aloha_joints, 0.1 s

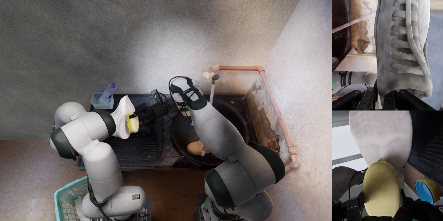R joints -29 -15 50 -135 88 96 -19, 352 179 274, -27 92 -28, -18 -33 -93, 65. L joints 4 25 36 -124 -56 42 65, 348 253 215, -19 -95 24, 14 22 97, 14. Camera -132 36 1102, 55 -2 -84, -5 -100 -1
[0.076, 0.434, 0.626, -2.169, -0.975, 0.730, 1.128, 0.15, -0.500, -0.265, 0.871, -2.355, 1.539, 1.670, -0.333, 0.73]

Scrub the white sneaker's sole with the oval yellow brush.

[0.076, 0.434, 0.626, -2.169, -0.976, 0.730, 1.128, 0.00, -0.406, -0.462, 0.799, -2.472, 1.592, 1.616, -0.296, 0.28]
